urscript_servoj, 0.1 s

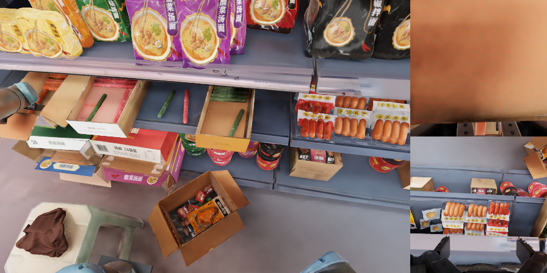R joints 45 -127 110 -95 -70 -41, 379 -360 426, 49 1 -87, -3 100 0, 88. L joints 133 -44 79 -143 -115 49, 565 865 38, 49 -11 -87, 16 99 -4, 28. Camera 80 2 745, 51 17 -84, 18 -98 -9
servoj([0.7934, -2.2142, 1.9224, -1.6663, -1.2150, -0.7239]) # right
rq_move(0) # right
servoj([2.3258, -0.7644, 1.3717, -2.4935, -2.0106, 0.8533]) # left
rq_move(174) # left

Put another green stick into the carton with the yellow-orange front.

servoj([2.3258, -0.7644, 1.3720, -2.4960, -2.0106, 0.8533]) # left
rq_move(159) # left
